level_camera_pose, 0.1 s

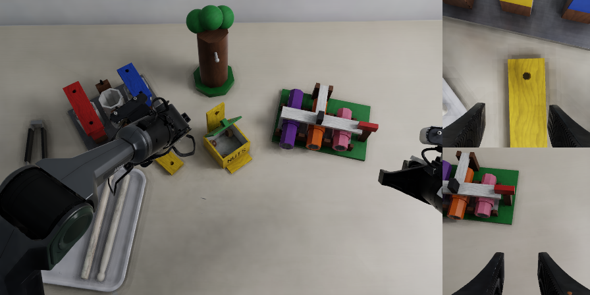R 330 638 250, 6 78 62, 99 1 -12, 27. L -151 804 368, -27 93 25, 73 3 68, 51. Camera 856, 0 91 41, 100 0 0
R582659313506578562599501488027 L462701342473593525573503568051

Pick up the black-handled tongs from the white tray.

L453699341476595520577506563052
